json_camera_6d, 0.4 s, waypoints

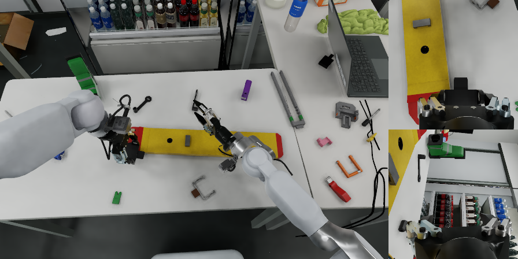R 2 -78 914, -66 -68 31, -4 -39 -92, 90. L -207 80 895, 20 45 87, -17 89 -42, 76. Camera 896, 0 -47 -88
{"right": {"position": [0.002, -0.078, 0.914], "rotation": [-0.749, 0.621, -0.231, -0.038, -0.388, -0.921], "gripper": 0.090}, "left": {"position": [-0.207, 0.080, 0.895], "rotation": [0.965, 0.063, -0.255, -0.170, 0.891, -0.421], "gripper": 0.076}}

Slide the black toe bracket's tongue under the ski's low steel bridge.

{"right": {"position": [0.002, -0.078, 0.915], "rotation": [-0.749, 0.620, -0.232, -0.036, -0.388, -0.921], "gripper": 0.090}, "left": {"position": [-0.092, 0.023, 0.934], "rotation": [0.965, -0.068, -0.254, -0.059, 0.885, -0.461], "gripper": 0.061}}
